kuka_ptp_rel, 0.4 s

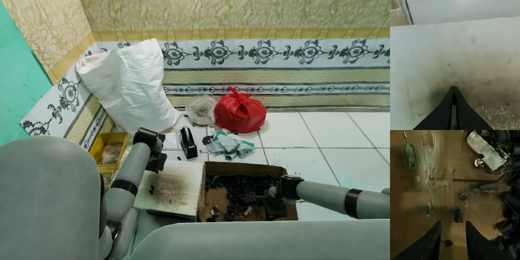R joints -17 40 -57 -79 -23 32 -51, 350 -225 44, -18 2 -98, 98 -12 -18, 27. L joints -2 15 -9 -95 -5 77 -18, 505 219 154, 22 -3 -97, -24 -97 -2, 4. Torso joints 102. Base. Camera 62 60 818, 70 0 -71, -1 -100 -1

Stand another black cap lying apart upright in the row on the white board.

R: PTP_REL {A1 0.62, A2 -1.07, A3 0.57, A4 1.75, A5 -0.63, A6 -0.88, A7 0.30}
R: GRIP(28.1)
L: PTP_REL {A1 0.00, A2 0.30, A3 0.00, A4 0.29, A5 0.75, A6 -0.02, A7 0.49}
L: GRIP(1.1)
